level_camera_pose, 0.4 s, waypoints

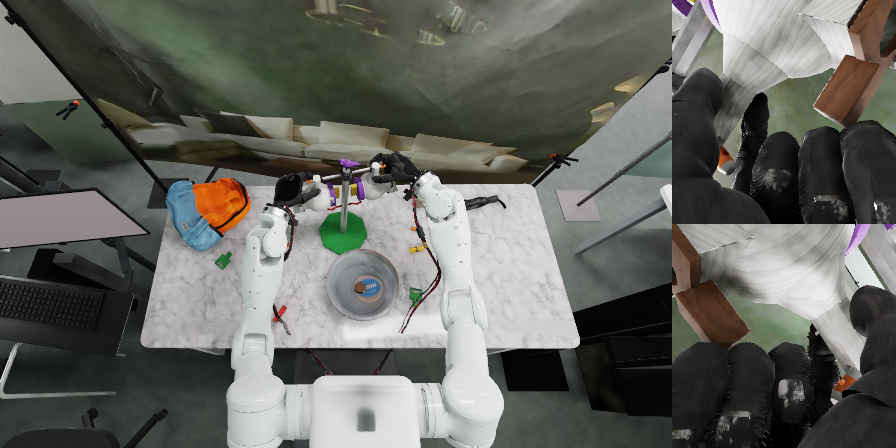R 116 893 604, -93 31 -22, 24 3 -97, 20, tips -20 -149 180, -16 -169 173, -14 -128 91, -2 -131 77, 6 -133 70. L -58 899 561, 93 27 24, -25 0 97, 21, tips -30 148 194, -14 166 190, -29 126 96, -17 127 82, -2 122 75. Camera 1313, 0 90 43, 100 0 0
R529723401407531478524503403020t500500500i500500500m500500500r500500500l500500500 L485725390593527524475500597021t500500500i500500500m500500500r500500500l500500500

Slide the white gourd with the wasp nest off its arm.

R529723401407531479524504403042t487510504i492486506 L477725388593527524476500597000
